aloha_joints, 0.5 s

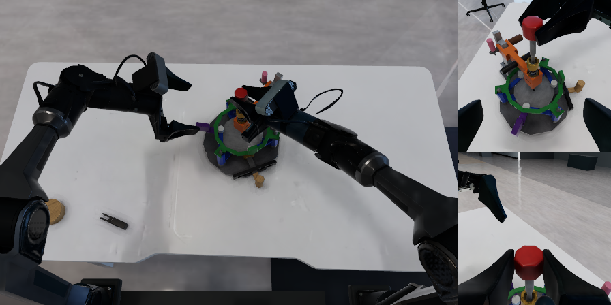R joints 27 97 -58 -51 -29 39, 393 -8 238, 61 75 -25, 78 -62 3, 26. L joints -5 100 -76 -60 65 98, 373 103 226, 18 -80 -57, -98 -22 0, 99. Camera 2 1 852, 40 2 -92, 2 -100 -1
[-0.091, 1.740, -1.324, -1.051, 1.131, 1.712, 0.99, 0.478, 1.699, -1.005, -0.897, -0.499, 0.674, 0.26]

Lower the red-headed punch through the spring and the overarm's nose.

[-0.091, 1.740, -1.324, -1.051, 1.131, 1.712, 1.00, 0.469, 1.749, -0.960, -0.809, -0.555, 0.567, 0.23]
